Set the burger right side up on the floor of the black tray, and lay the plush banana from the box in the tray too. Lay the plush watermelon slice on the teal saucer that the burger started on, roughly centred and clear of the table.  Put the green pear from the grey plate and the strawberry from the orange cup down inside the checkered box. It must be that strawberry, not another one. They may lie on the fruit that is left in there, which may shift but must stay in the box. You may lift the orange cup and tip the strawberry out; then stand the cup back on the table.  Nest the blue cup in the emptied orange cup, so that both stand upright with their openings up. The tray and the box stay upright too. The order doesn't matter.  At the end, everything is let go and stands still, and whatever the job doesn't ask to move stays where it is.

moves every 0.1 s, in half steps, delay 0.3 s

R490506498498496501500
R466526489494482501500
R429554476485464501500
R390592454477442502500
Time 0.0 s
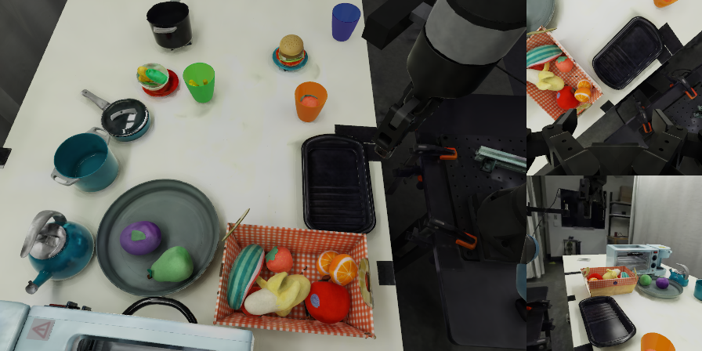C563 R548601317500600501571499570085

R358632432468422502500
R339668406462406504500
R373640418469424504500
R375660400466418507500
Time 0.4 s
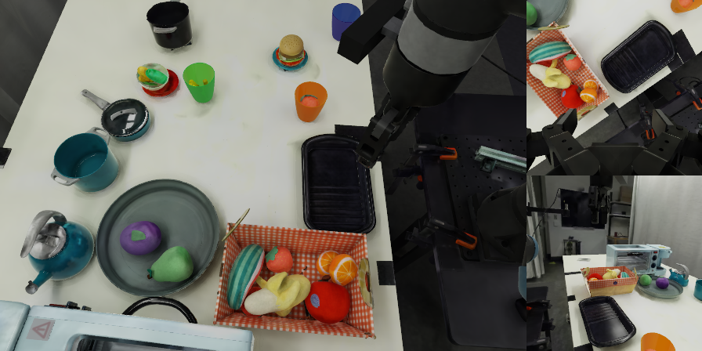C563 R542604315500600498564502577085

R387674383464416508500
R394692369461410512500
R422656391468430508500
R440652391469434510500
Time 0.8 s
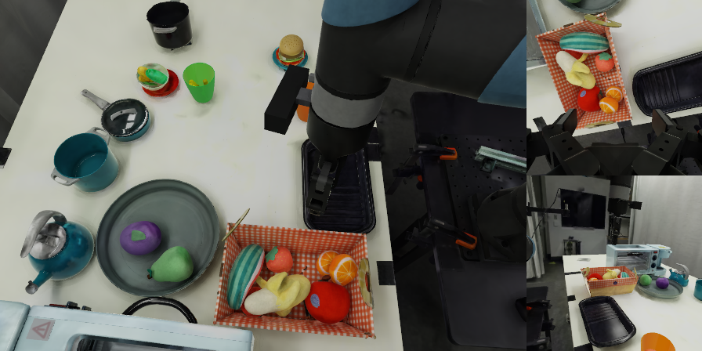C563 R522623305501598483531516594085

R458634401473444508500
R470610417477454508500
R483580440485468505500
R493550461490480502500
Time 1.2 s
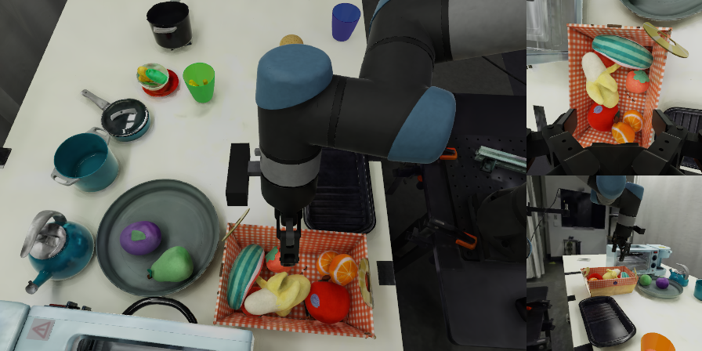C563 R512641292504596471502529596085

R501530478496490500500
R505516487497494499500
R506510493
R506508495
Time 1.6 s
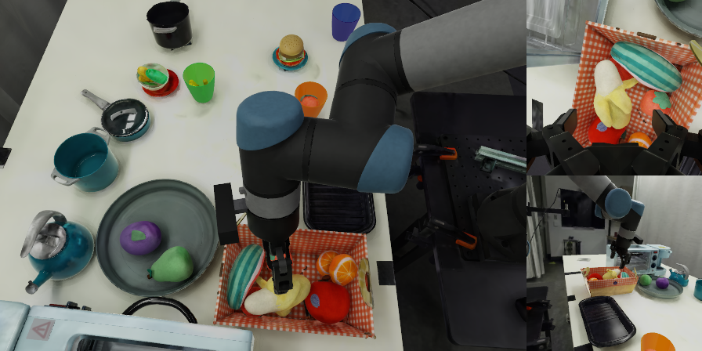C563 R508652284506593464484536592085

R505506496
R505504497
R504502498
hold
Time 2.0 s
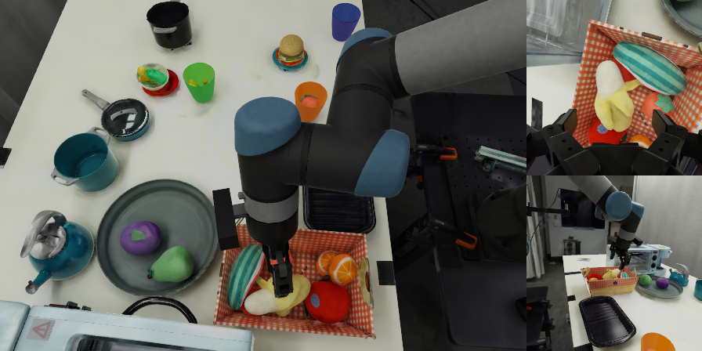C563 R508654282507593463482537591085

hold
hold
hold
R499510498500500500491
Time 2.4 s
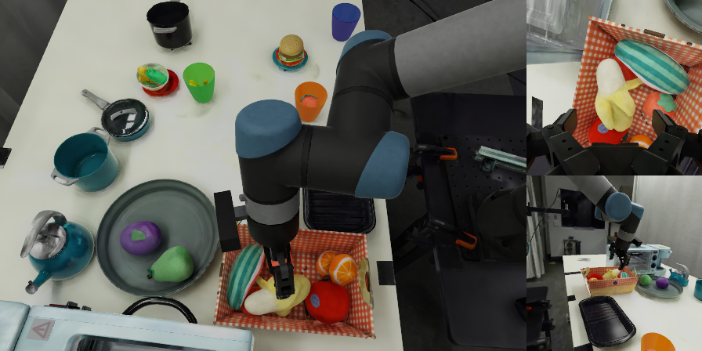C563 R508655282508593463482538591085

R501520493500498500491
R501532488500498500491
R502528490
R503534488
R503536488500496500500
R502538486
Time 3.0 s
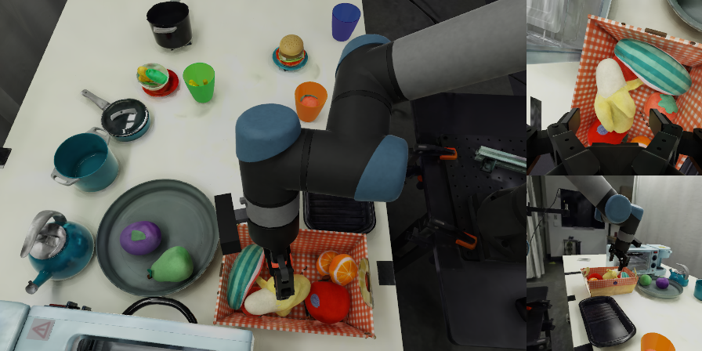C563 R508656282508593463481538591078

R502538486
R503536488
R502528490
R502526490
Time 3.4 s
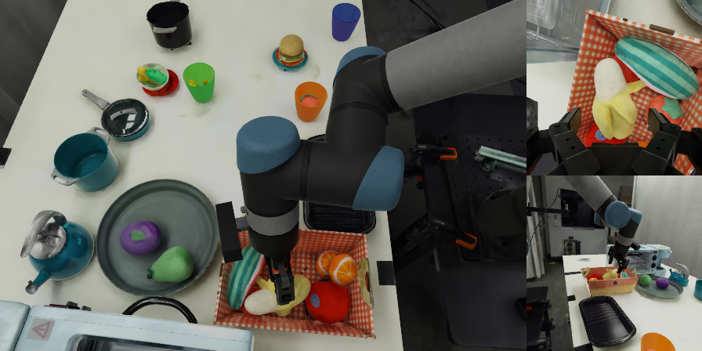C563 R509660280508593463480538591076

R502524490
R502524490
R502522490
R503522492
